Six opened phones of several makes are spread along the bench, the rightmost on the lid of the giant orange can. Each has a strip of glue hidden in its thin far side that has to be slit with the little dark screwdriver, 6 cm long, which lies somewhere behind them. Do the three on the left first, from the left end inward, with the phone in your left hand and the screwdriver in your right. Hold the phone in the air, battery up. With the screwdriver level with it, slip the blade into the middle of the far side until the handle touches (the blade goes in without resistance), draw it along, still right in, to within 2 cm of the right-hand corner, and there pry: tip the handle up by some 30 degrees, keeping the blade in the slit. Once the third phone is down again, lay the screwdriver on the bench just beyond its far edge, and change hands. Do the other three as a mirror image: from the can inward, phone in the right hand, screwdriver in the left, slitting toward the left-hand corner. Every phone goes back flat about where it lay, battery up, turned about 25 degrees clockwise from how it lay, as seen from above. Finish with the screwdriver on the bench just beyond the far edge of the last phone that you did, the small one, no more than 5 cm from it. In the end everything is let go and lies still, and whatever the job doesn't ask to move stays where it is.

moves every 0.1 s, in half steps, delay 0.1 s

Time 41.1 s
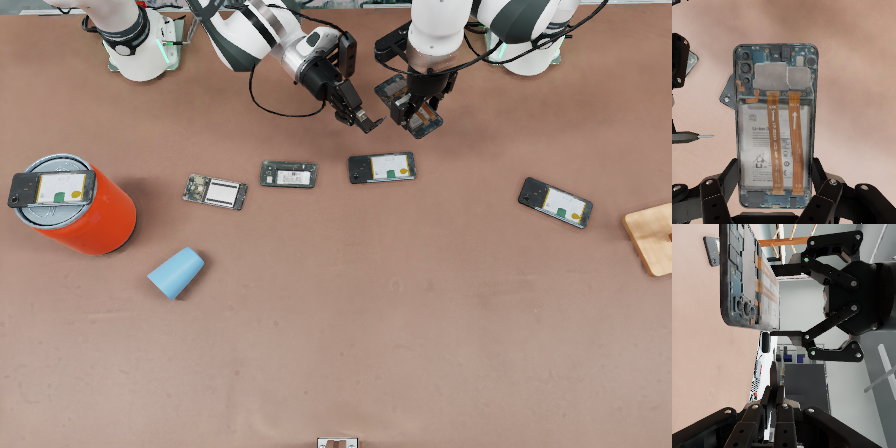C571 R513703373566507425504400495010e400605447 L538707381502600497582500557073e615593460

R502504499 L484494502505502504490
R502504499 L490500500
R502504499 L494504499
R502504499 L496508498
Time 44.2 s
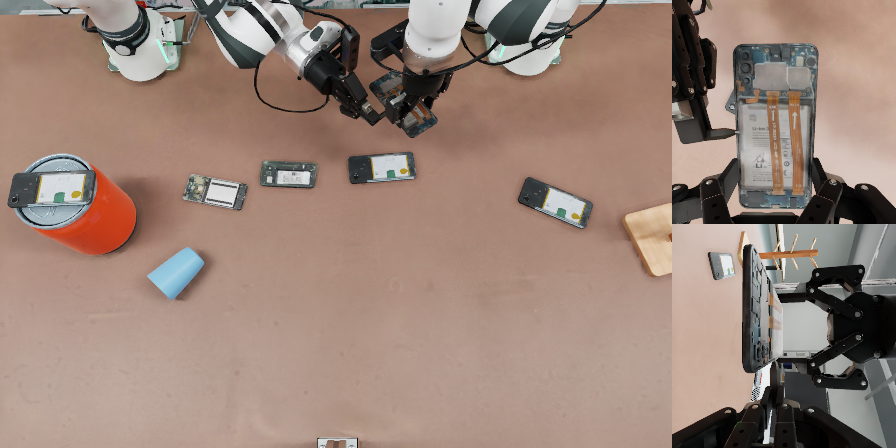C571 R516703378568507427504400495010e401605447 L535707381500600500583500556073e614593459

R506500515
R505500514
R505500514
R503500510
R501500504
R497500500
R495500496
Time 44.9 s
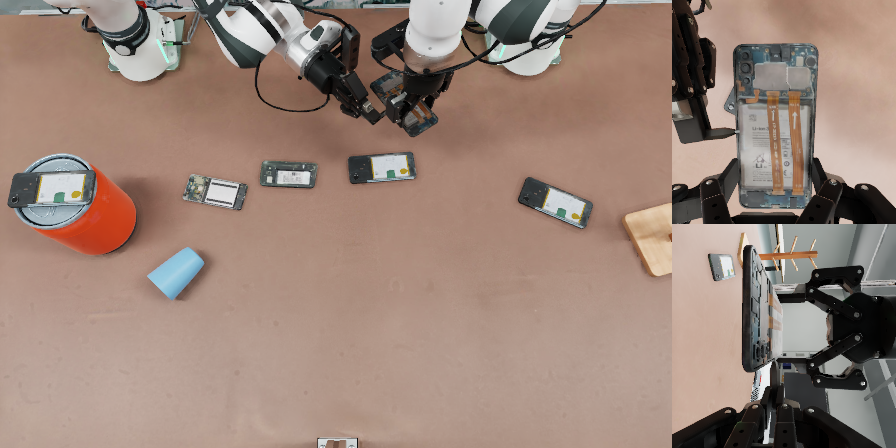C571 R517703378569506428504400495010e401605447 L535707382501600500583499556073e615593459

R495500496
R495500496
R495500496
R495500496
R495500496
R496500498
hold
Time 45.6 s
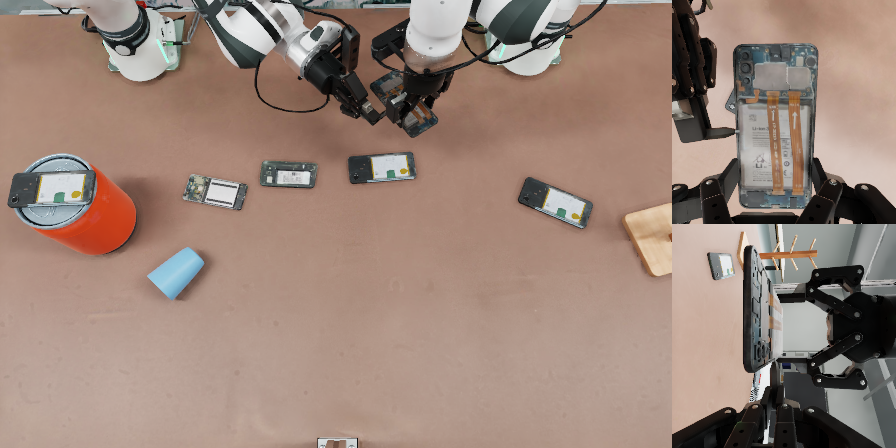C571 R516703378569506427504400496010e401605447 L535706381500600500583500556073e615593459

hold
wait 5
L502502499
L505502496502498499490
L512502489502496499490
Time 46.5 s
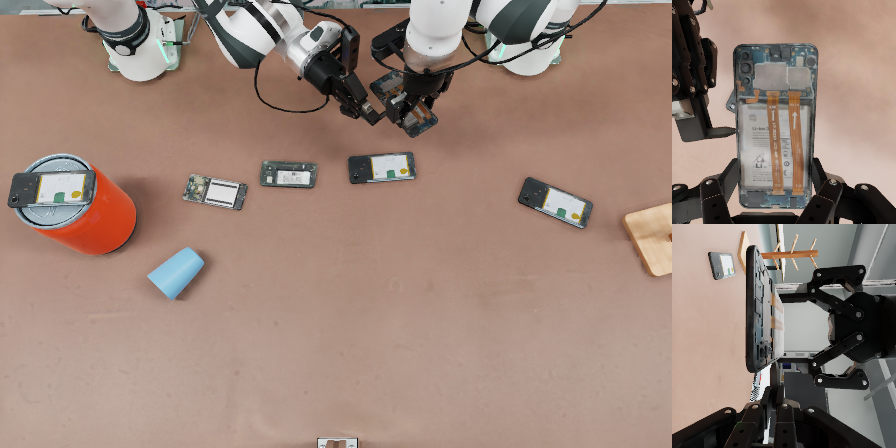C571 R516704378569506427504400496010e401605447 L535706381500600500583500556073e615593459

L519502481502492499490
L527502475502490499490
R500498500 L530502473502490499490
L531502472502490499490
L533502473502490499490
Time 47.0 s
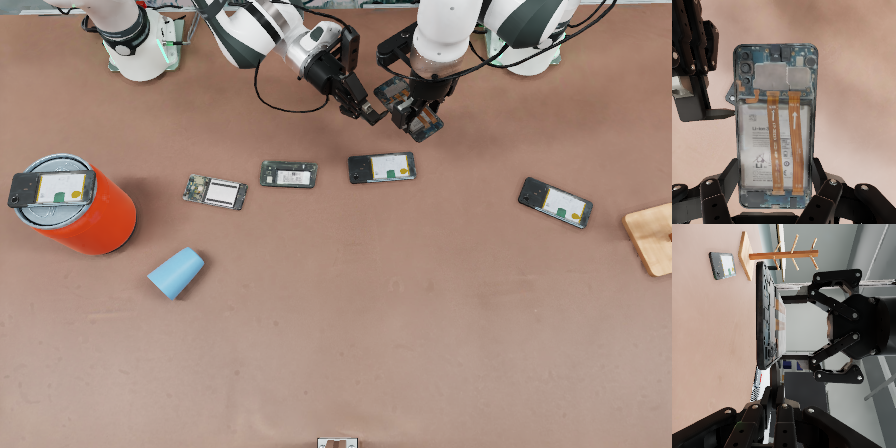C571 R516704378569506428505400495010e401605447 L538706378500600500580500559073e615593459

L533502473502490499490
L533504473502490499490
L531504475502490499490
L531504477502490499490
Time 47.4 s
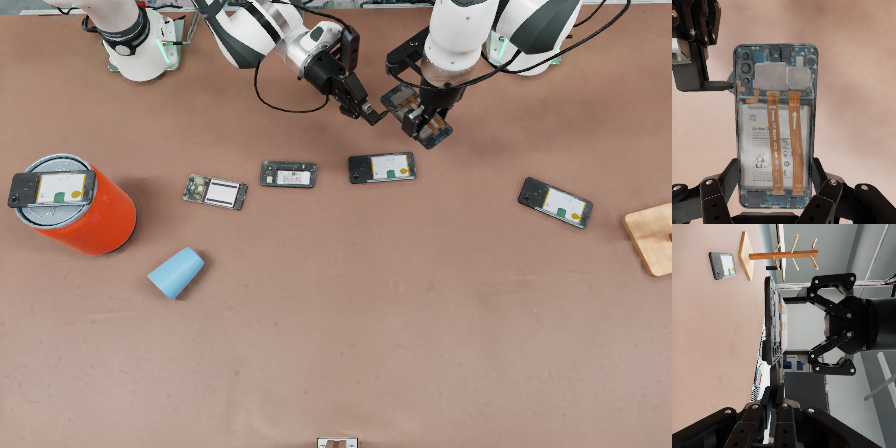C571 R516704378569506428505400495010e401605447 L543706373499600500577500564073e616593458

L524504482502492499490
L519504486502494499490
L514504492
R497498500 L509504496
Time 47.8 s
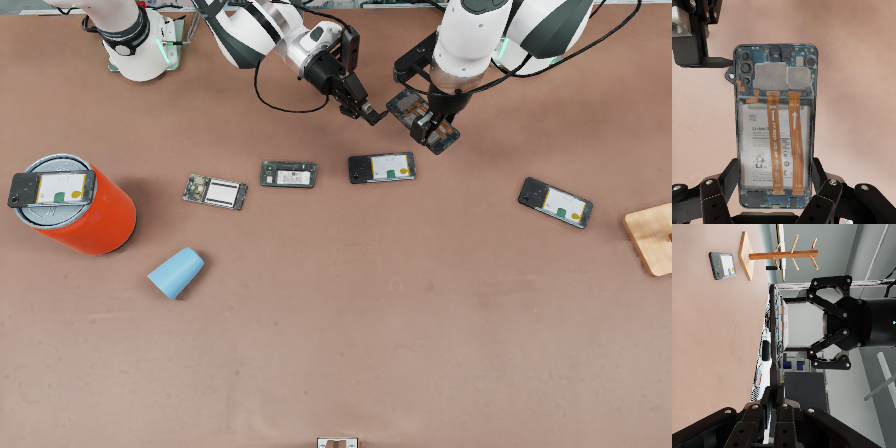C571 R516704378569506428505400495010e401605447 L546706371499600500575501566073e616593458

L506504498
R496498498 L506504498
R496498498497500502491 L506504498
R496496498494500505491 L504504499
R497494500487502510491 L504504499
R497492500481502514491 L503504500
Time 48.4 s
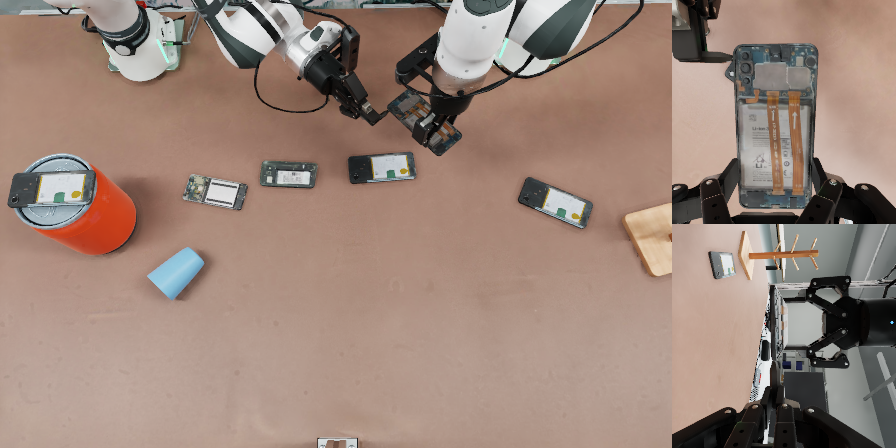C571 R516703378569506427505400497010e401605448 L546706370499600500575501567073e616593458

R498488501476502518491 L501504502
R498486501473502517491 L501504502
R497486502473502517491 L500504503
R497486502471504519491
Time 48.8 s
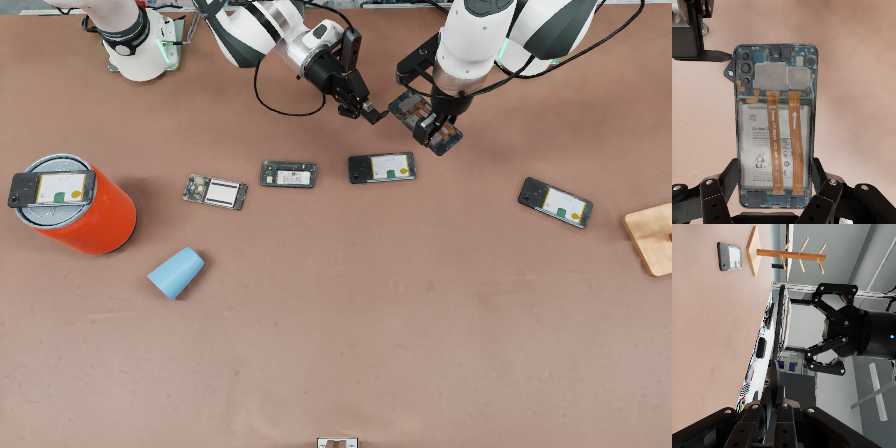C571 R517702378569505428514401507010e401605448 L547706371500600500574500567073e616593458

R497488502471504519491
R495488504471504519491
R495490504473506520491
R495490504473506520491
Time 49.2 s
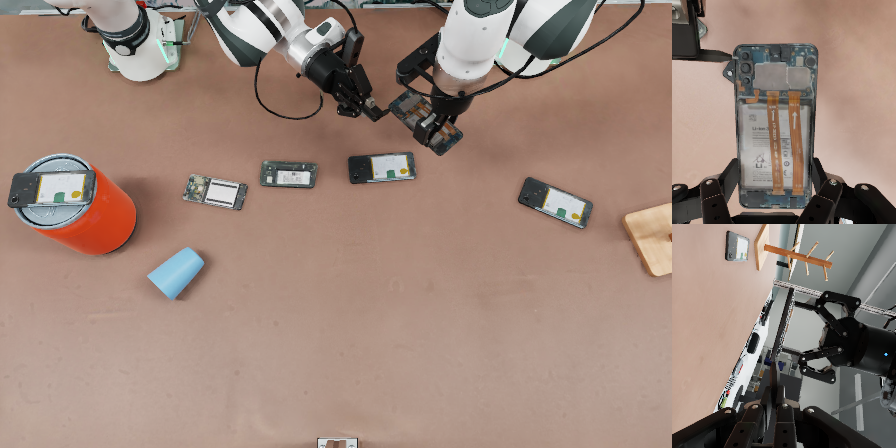C571 R517700378569502428524405520010e401605448 L547706371500600501574500567073e616593458

R496490505474506519491
R496490505476506518491
R496492505479508515491
R495492504483508510491 L498498497
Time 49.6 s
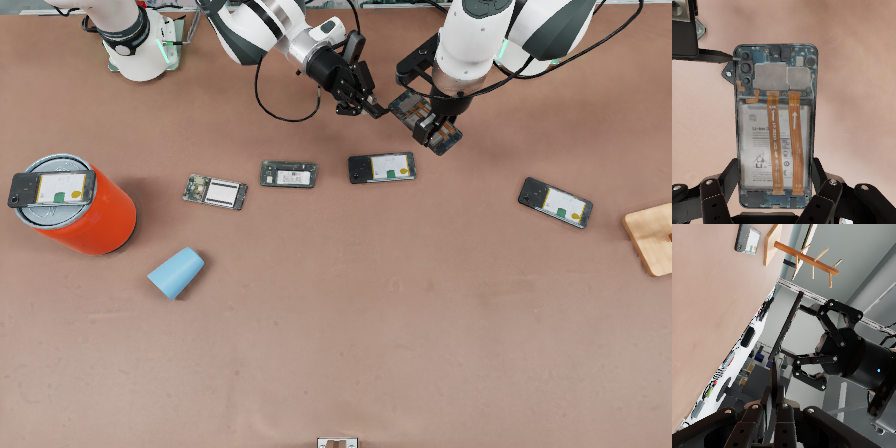C571 R518699379569500428533411531010e401605449 L547707371500600501575499567073e616593458

R494494502488508507491 L499498496
R493498500492506503491 L499498496
R490500497496506501491 L499498496
R490500497496506501491 L499498496
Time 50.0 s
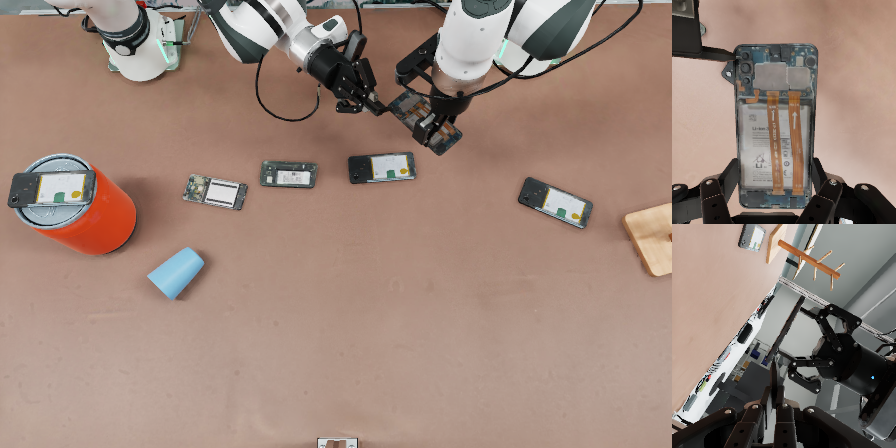C571 R518698380569499428536413535010e402605450 L547707371500600501574499567073e616593458

R490500497496506501491 L499498496
R492502499498506501491
R496502501
hold
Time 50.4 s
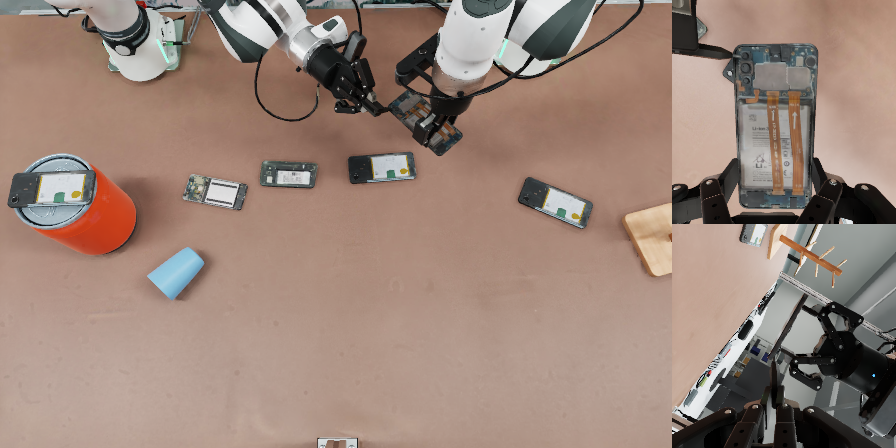C571 R517698379567498426537414535010e402605450 L546706371500600501574500567073e616593458

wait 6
R498498497
R494496495
R486492488502500499491
R479490481503500498491
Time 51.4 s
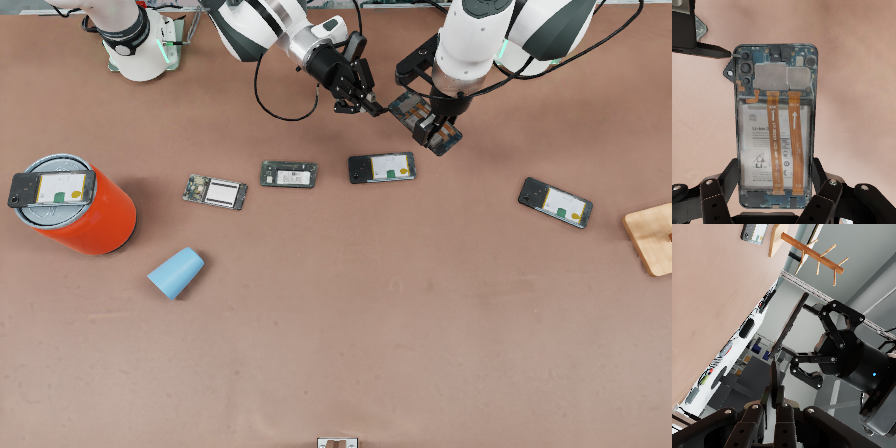C571 R517698379567498425537414535010e402605450 L546706371500600501574500567073e616593457

R470492470513502488491 L503504500
R463498460523504478491 L506506498
R461512447539506466491 L522526493500494500490
R461526437551506458491 L542544489500488500490
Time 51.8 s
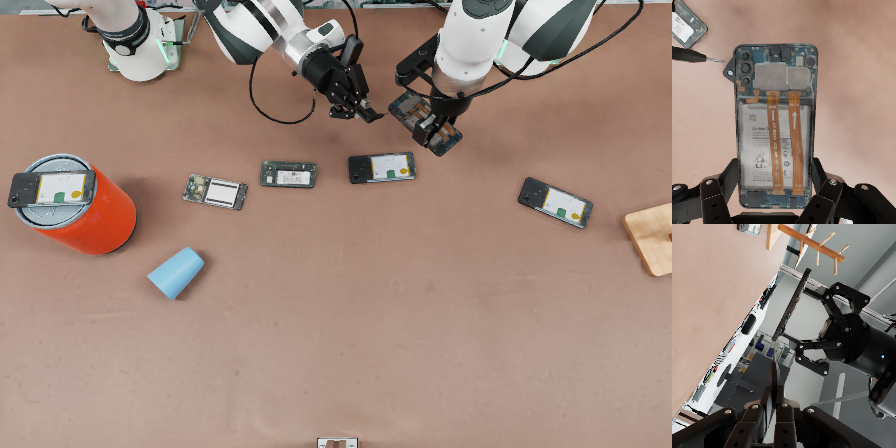C571 R513697374564498423532410529010e401605449 L547707370500600501574500567073e616593457

R457532425552510456491 L573576481499480498490
R454532417551510458491 L598602477499472498490
R445526406539514466491 L618620475499466498490
R438522396530516473491 L628630475500464500490
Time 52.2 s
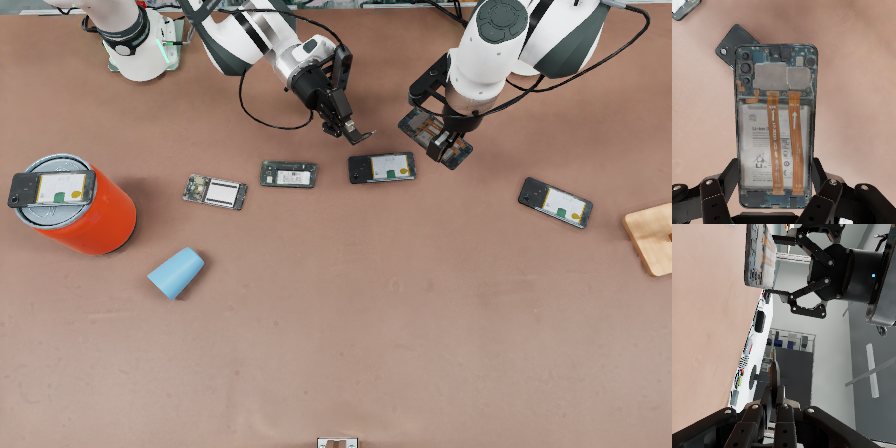C571 R505701363558504419513401505010e399605446 L556717366500600500568500574073e615594453

R438514396518514484491 L628632475500462500490
R442510401510514490491 L628630475500462500490
R458508424508510494491 L615626477500466500490
R476508443506504495491 L606624479502468499490
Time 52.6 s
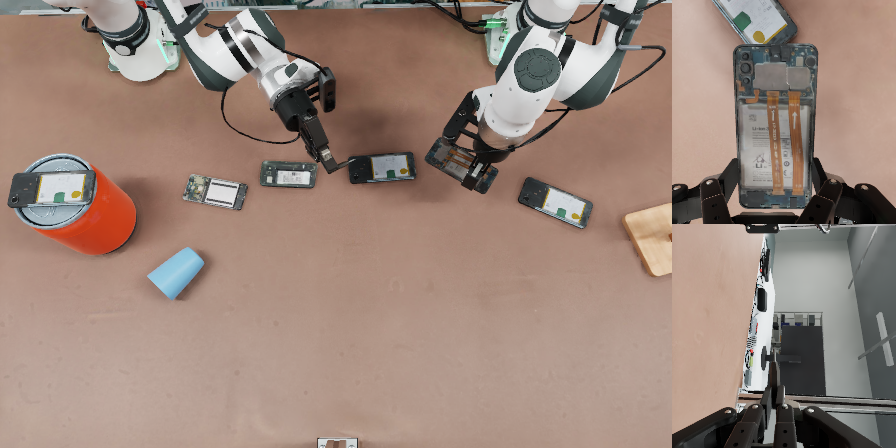C571 R493703348549505413505400496010e398605443 L575737360500600500553500585073e615596444

R495508466505500496491 L584612485502476499490
R509508481505496496491 L566602491500482500490
R516508488505496496491 L542582496500488500490
R517508490505494496491 L526566501500492500490
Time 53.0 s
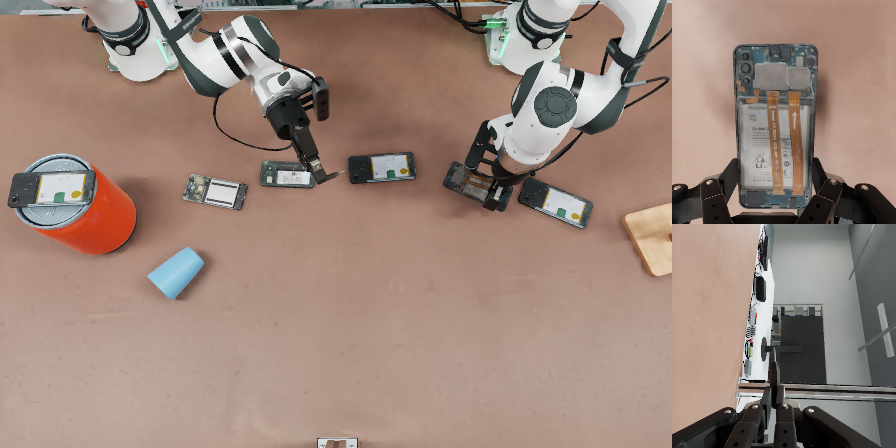C571 R489703344546505412504400496010e397605442 L588754357500600500544500590073e613600430

R517508490506494498491 L512544503
R517508490506494498491 L507528502
R514506489503496498491 L506514501
R510506490 L506506501
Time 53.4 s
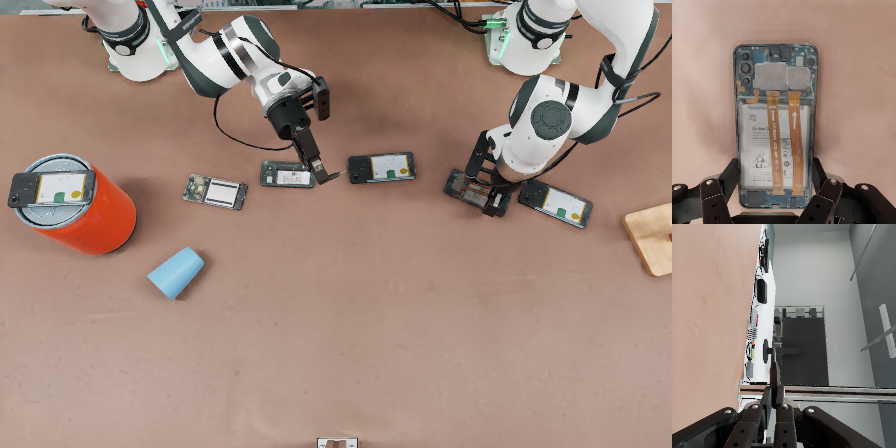C571 R490703343547507412503400494010e397605441 L589762357500600501543499590073e612604424

R508510494 L507500500
R507510500 L507498502
R507508502 L507498502
R504502502 L508498504
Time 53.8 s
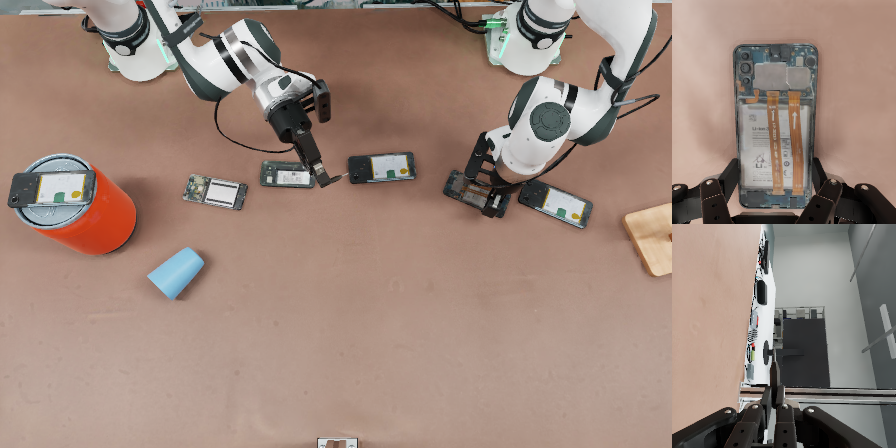C571 R491704342548507413503400494010e398605440 L589763357500600500543500590073e612605423

L508498504
R497496500 L508498504
R497496500 L505498504500498500516
R497496500 L502498506500500500516
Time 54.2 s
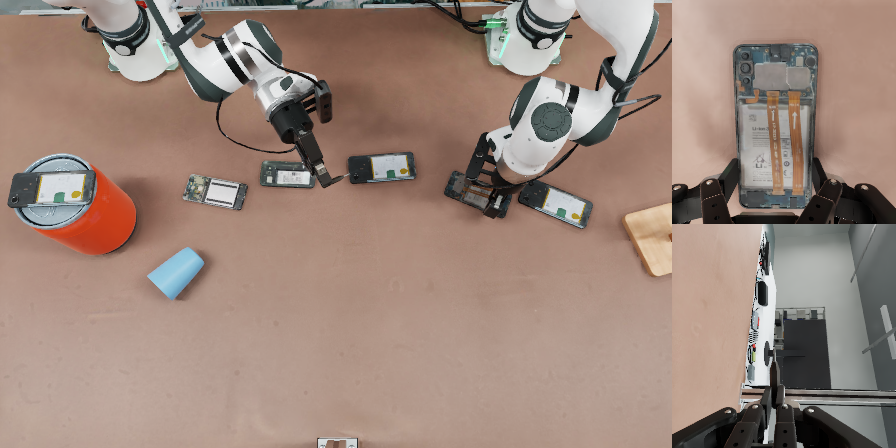C571 R491704342548507413503400494010e398606440 L590763357501600500542500591073e612605423

R498496501 L498498507500500500516
R498496501 L498498507500500500511
R498496501 L498498507
R498496501 L500498507
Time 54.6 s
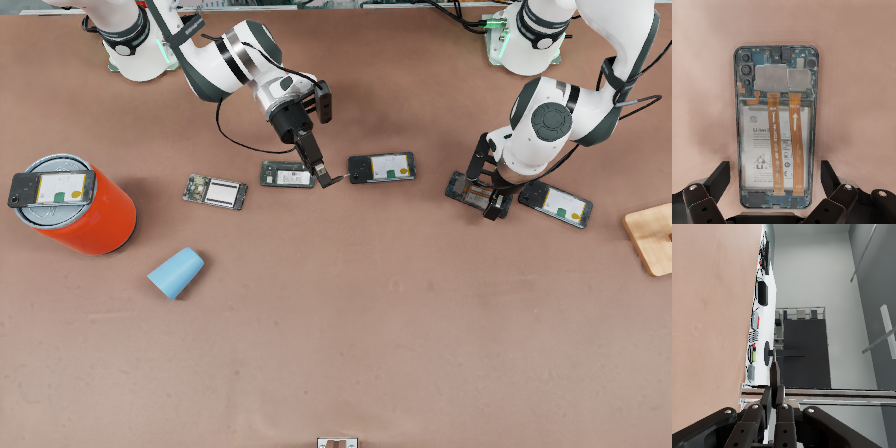C571 R491704342548507413503400494010e398606440 L590763357501600500541500591088e612605423

R498496501 L502498506
R498496501 L502498503
R498496501 L501496502
R498496501 L501496502
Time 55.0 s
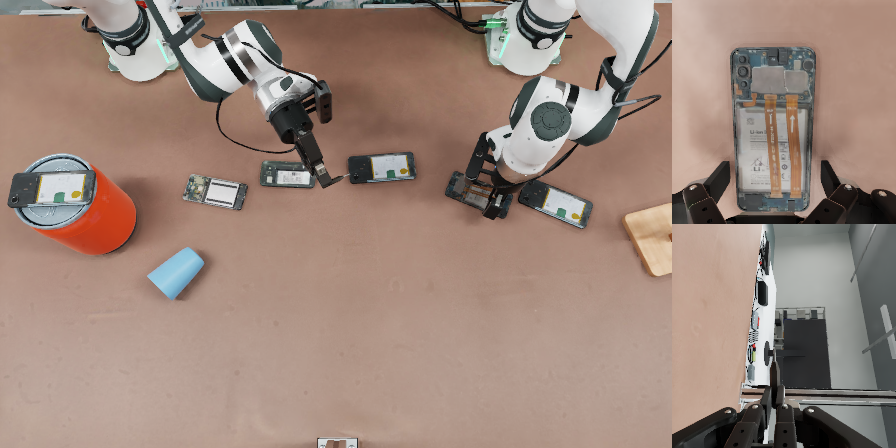C571 R491704342548507413503400494010e398606440 L590763357501600500541500591088e612604423

R498496501 L500496500
R498496501 L500496500
R498496501 L500496500
R497498502 L501496502
L501496502
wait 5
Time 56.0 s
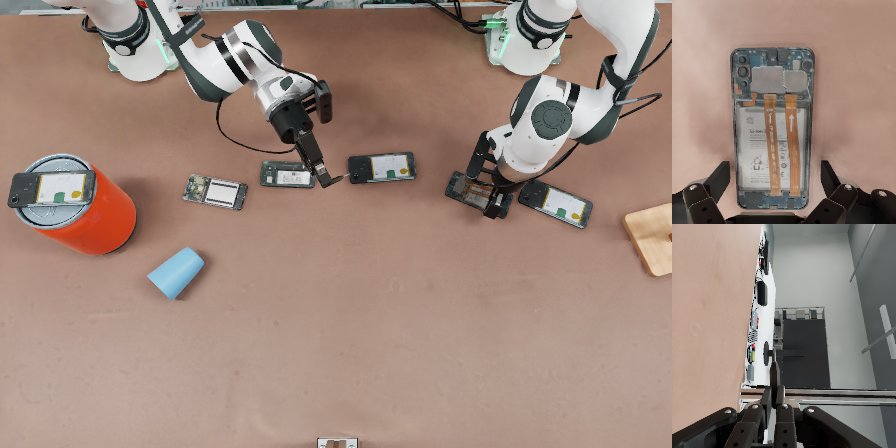C571 R491704342548507413503400494010e398606440 L590762357501600500541500591088e612604423

hold
hold
hold
hold
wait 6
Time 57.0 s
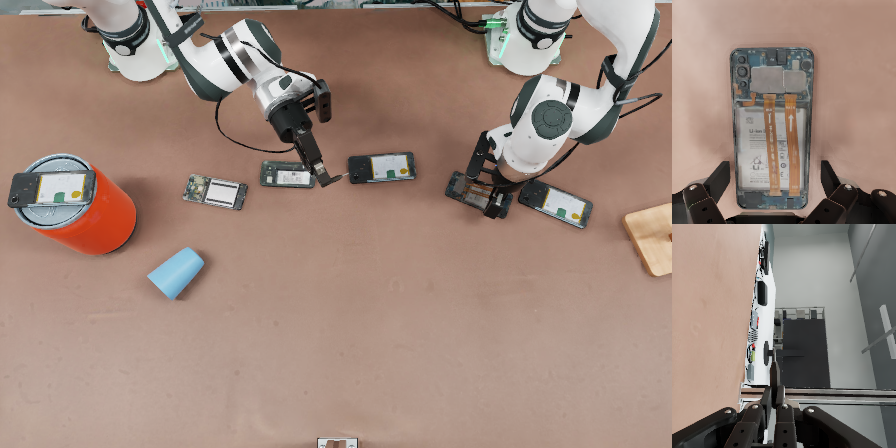C571 R491704343548507413503400494010e398605440 L590762357501600500541500591088e612604424

L500494500
L500486500
L496468501
L490452503500498500500
L464444515500490500500
L441442524501484502500
L402458543501476502500
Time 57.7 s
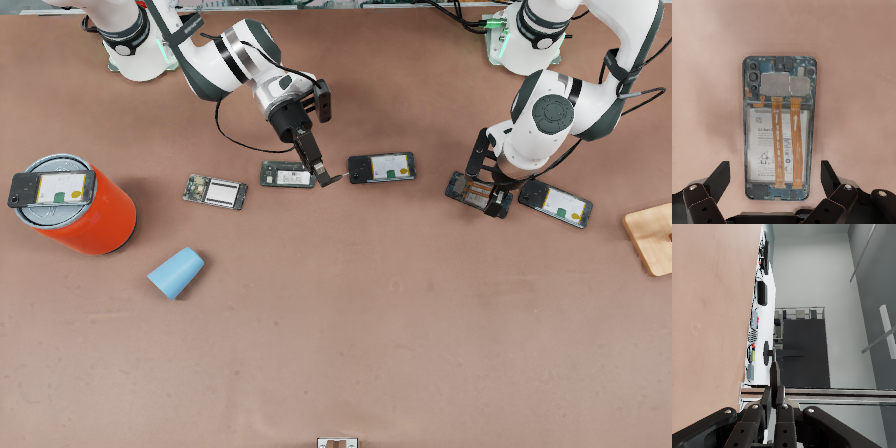C571 R491704343548507413503400494010e398605440 L588757357501600499539500592088e613602427

L373472554503470500500
L349488562503464500500
L339498565503462500500
L337502559502460499500
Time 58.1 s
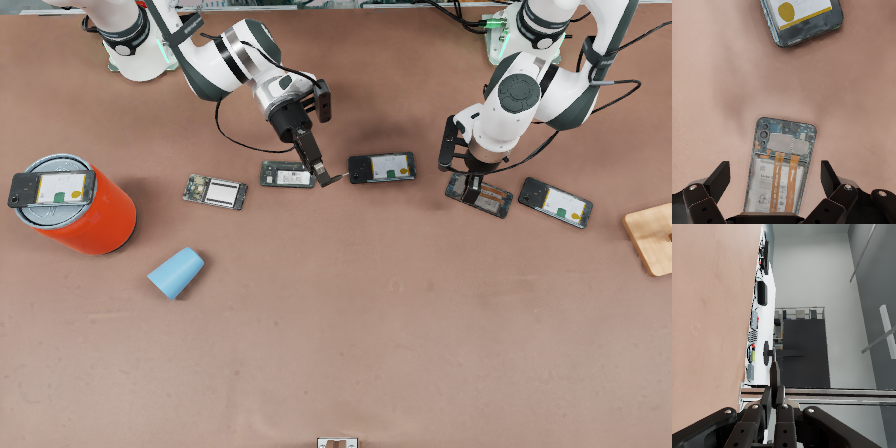C571 R491704343548507413503400494010e398605440 L570752365500600499523501597088e609600433

L336502551502460499500
L342510542502462499500
L349522537504464499500
L374542528504470499500
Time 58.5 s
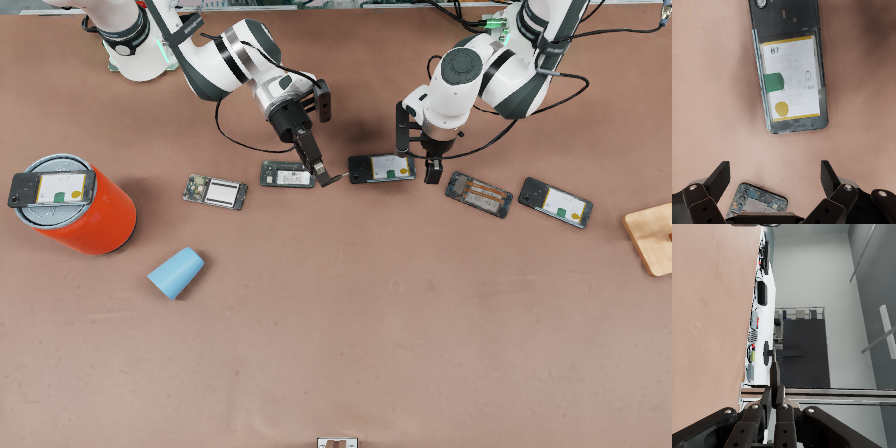C571 R491704343548507413503400494010e398605440 L544749376500600498500502600088e602601436

L398560521506476498500
L434574512506484498500
L460580503504492499500
L475572493
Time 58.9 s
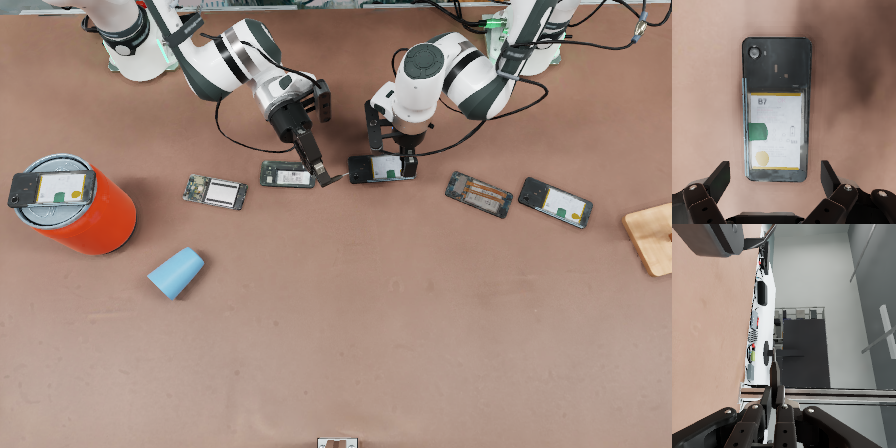C571 R491704343548507413503400494010e398605440 L534754381500600499490501599088e596603433

L481560491
L482542489
L482530489
L480522487
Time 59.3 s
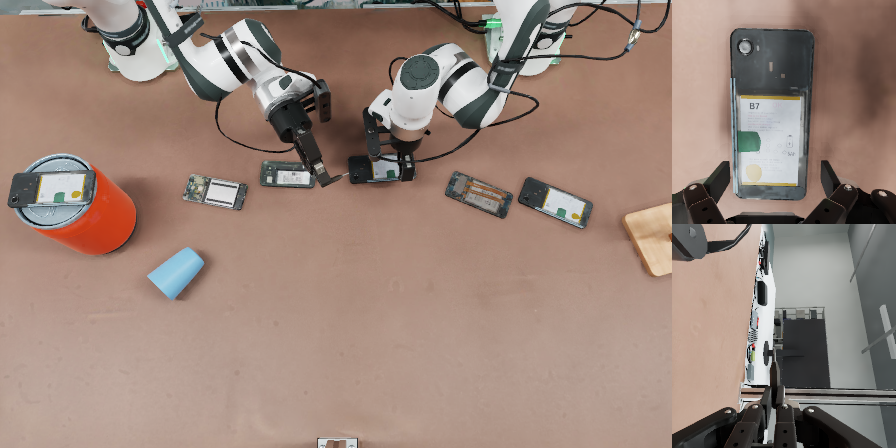C571 R491704343548507413503400494010e398605440 L534760381500600500489500599088e593606430

L482520489
L482520489
L483520490
L484520492
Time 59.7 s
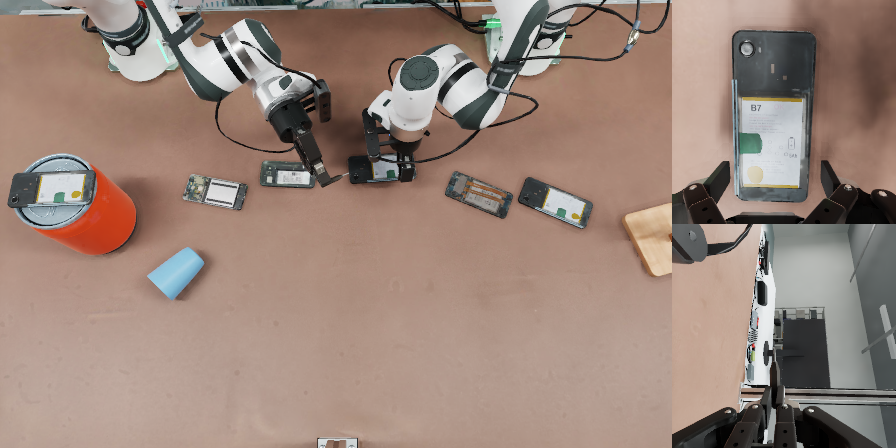C571 R491704343548507413503400494010e398605440 L533760381500600500489500599088e593607429

L486518495
L492512496
L496504498
hold
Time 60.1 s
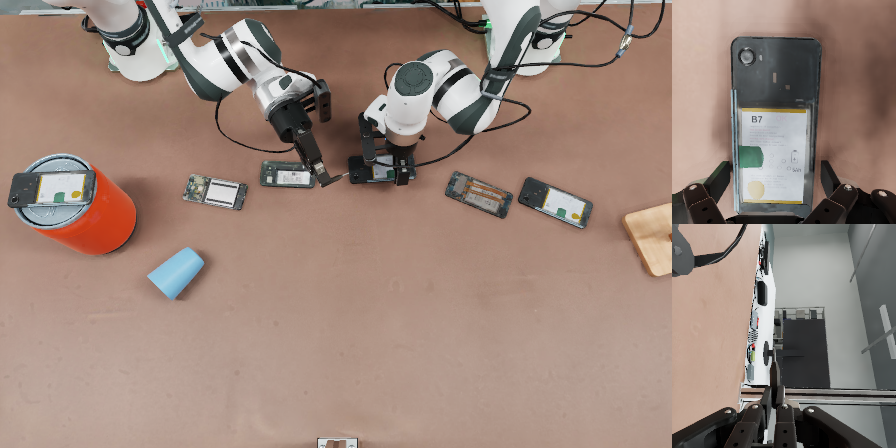C571 R491704343548507413503400494010e398605440 L531763380500600500489500599088e590609428

L503494500
L504492502
L504494502
L504494502
L504494502
L504494502
L504494502
L504494502
L504494502
L504494502
L505494504
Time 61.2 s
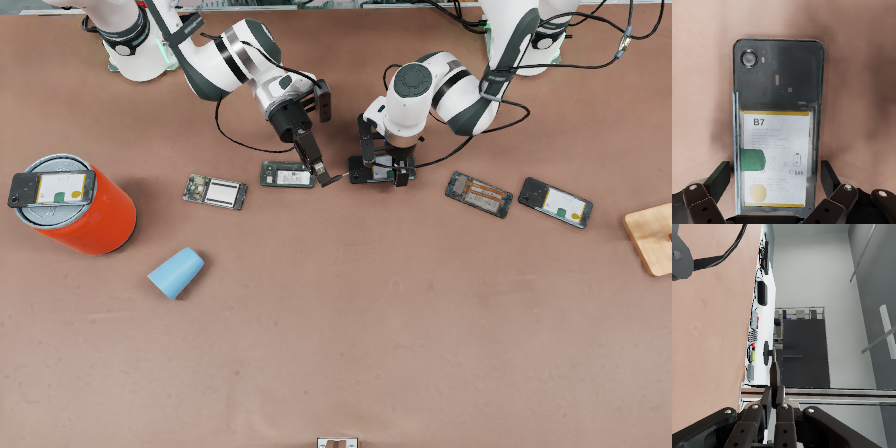C571 R491704343548507413503400494010e398605440 L531763379500600500489500599088e590609427

L505496504
L506498505
L505500504
L502500503
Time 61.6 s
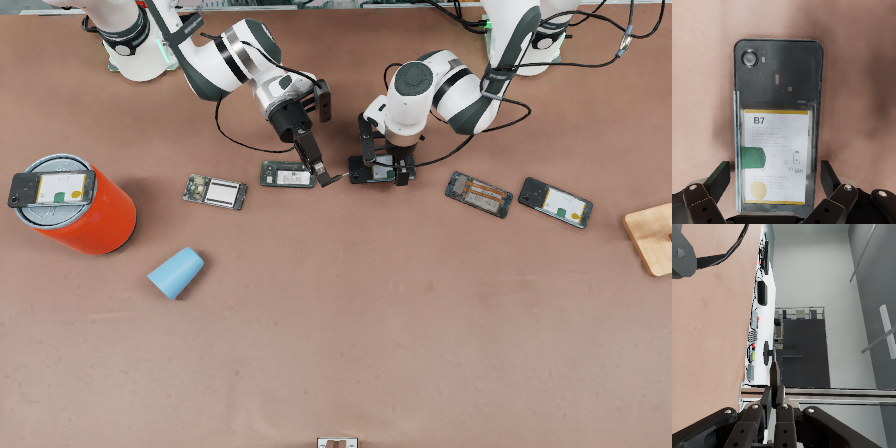C571 R491704343548507413503400494010e398605440 L531763379500600500489500599088e590609428

hold
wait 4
L500500500502500499495
L500500500502500499495
L500500500502500499493
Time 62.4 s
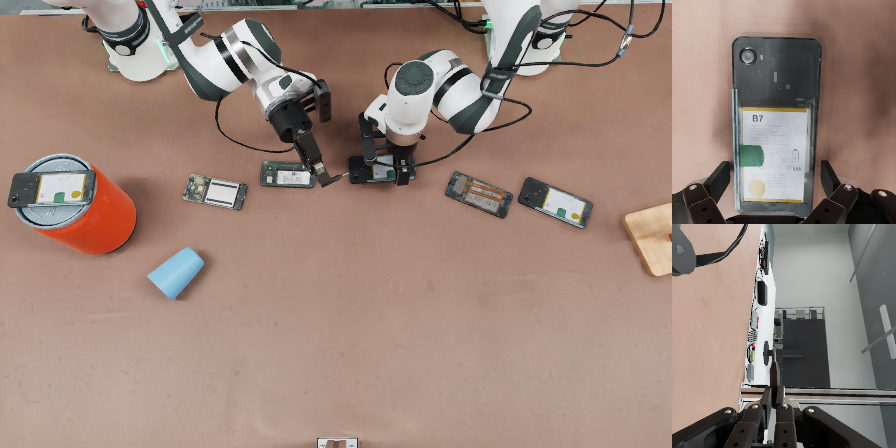C571 R491704343548507413503400494010e398605440 L532763380500600500489500599086e591609428

hold
hold
hold
hold
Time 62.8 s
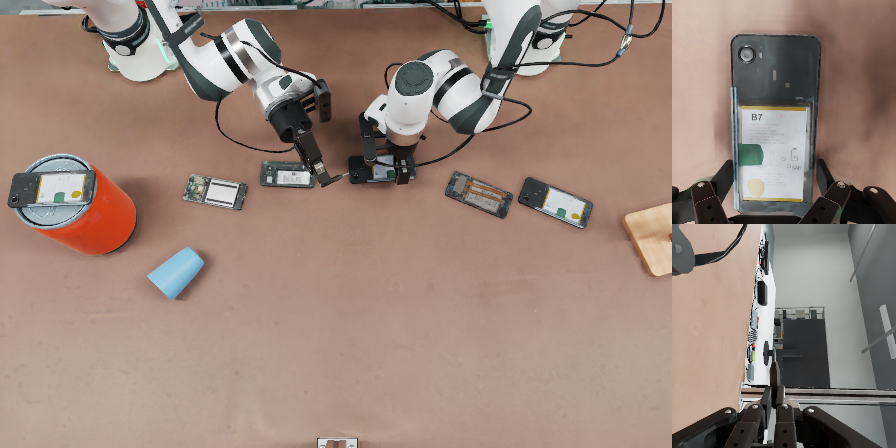C571 R491704343548507413503400494010e398605440 L532763380500600500489500599081e591609428

L496500498
L496500498500500500494
L494500499500500500494
L496500501500500500463
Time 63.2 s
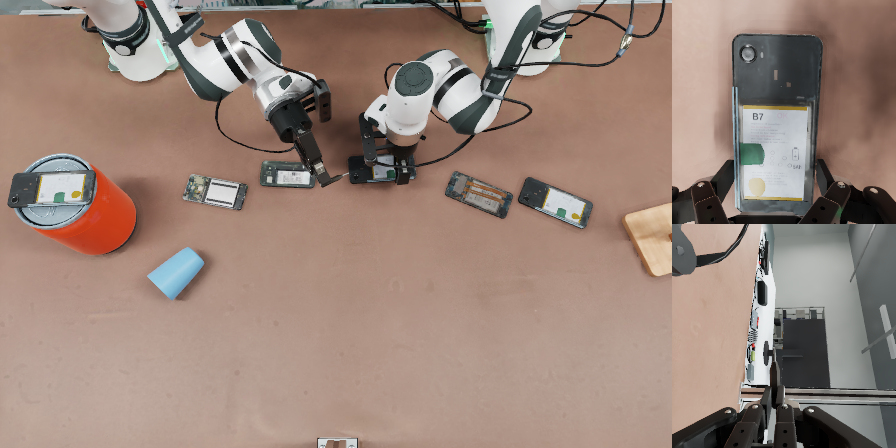C571 R491704343548507413503400494010e398605440 L532763380500600500489500599079e591609428

L497502500500500500468
L497502500500500500468
L497502500500500500468
L497498500
L497496500
L499480498
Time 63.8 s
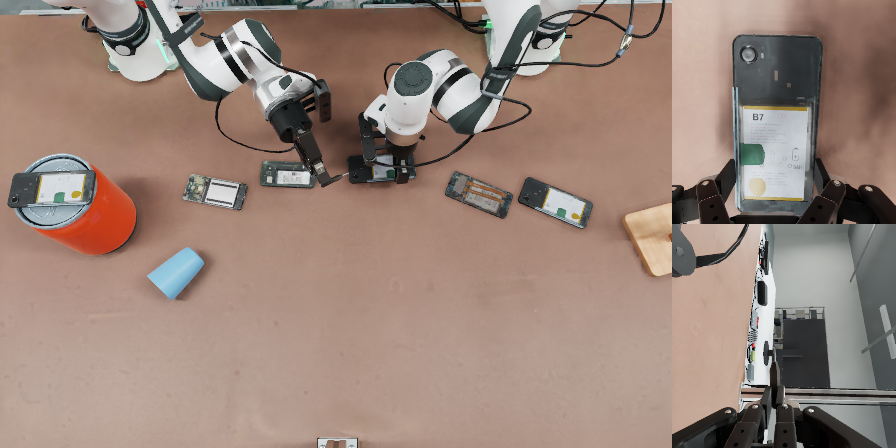C571 R491704343548507413503400494010e398605440 L532763380501600501489500599077e591609428

L499464498498502501490
L502432499498516501490
L506404501498530501490
L511376502498552501490
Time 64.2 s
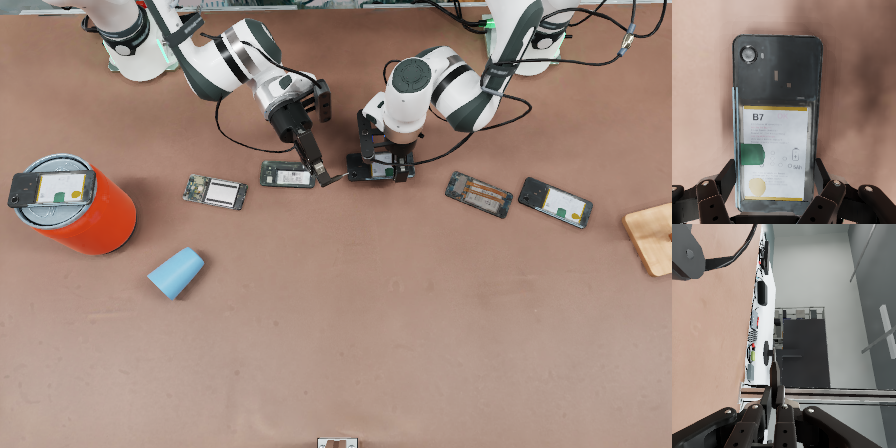C571 R491704343548507413503400494010e398605440 L531759380501600501493499600077e593607430

L516358505498566501490
R503500500 L522348509500578503490
R504500502 L524346515500584503490
R516500518500496500491 L524350519500588503490
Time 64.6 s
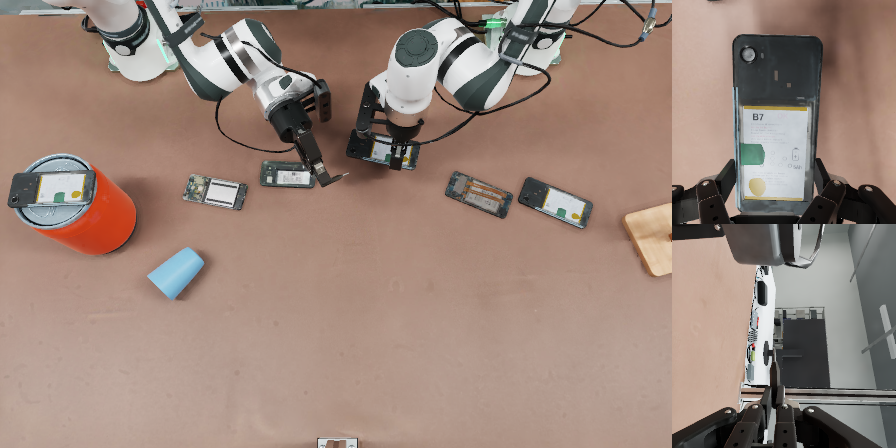C571 R491704343548507413503400494010e398605440 L531739379502600500527500596077e601600439

R529500533500492500491 L523354521500590503490
R550500560500486500491 L520368520502584503490
R565500581500482500491 L516382518502576503490
R572500594500480500491 L510410513501558504490
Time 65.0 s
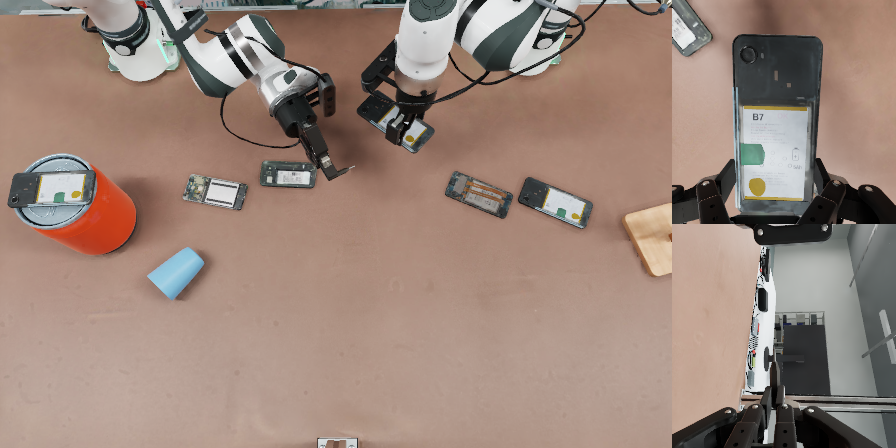C571 R497704349552507415503400494010e399605442 L535715381503600499571499571077e611594454

R573498598500478500491 L502434509502542506490
R561498589500480500491 L496464505504524505490
R554498580500482500491 L494484502504514505490
R542496566498486501491 L491494502504506505490
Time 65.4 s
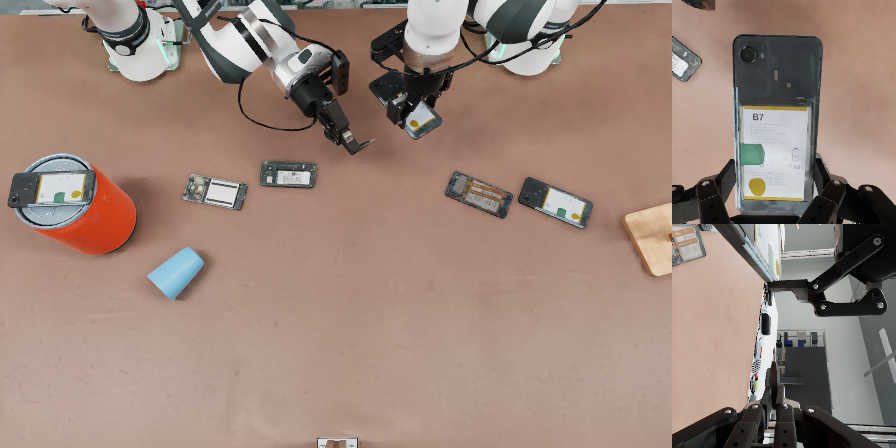C571 R508704364561507421504400494010e400605445 L536707381503600498582499558077e615593459

R536496558498486501491 L490496500505504506490
R527496543500490500491 L490496500505502506490
R519496533500492500491 L490496500505502506490
R511496519 L493496498
